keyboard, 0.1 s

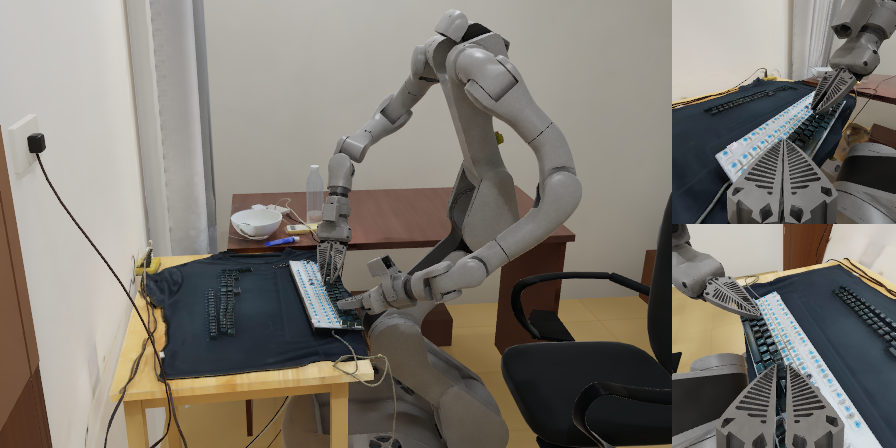R -22 825 1810, -12 82 -56, -98 1 21, 14. L 16 831 1658, -69 46 56, 63 1 78, 0. Camera 874, 0 34 94, 100 0 0

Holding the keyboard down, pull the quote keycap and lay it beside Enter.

R> r2 x7
